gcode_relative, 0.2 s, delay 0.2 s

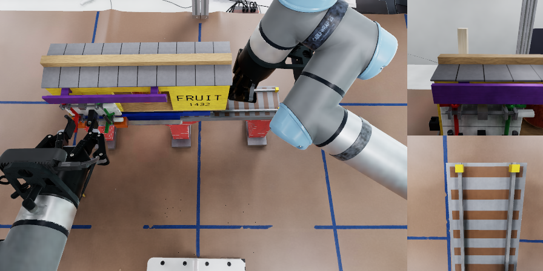R 508 -98 239, -1 26 -97, -100 -2 0, 21. L 392 221 314, 93 1 -37, 1 -100 0, 44. Camera 188 -17 806, 35 -1 -94, -1 -100 1

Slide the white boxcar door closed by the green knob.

T1 G91 G1 X0.0 Y0.0 Z0.0 A0.0 B0.0 C0.0 S0.0
T2 G91 G1 X1.9 Y-0.4 Z-0.9 A0.0 B0.0 C0.0 S43.7
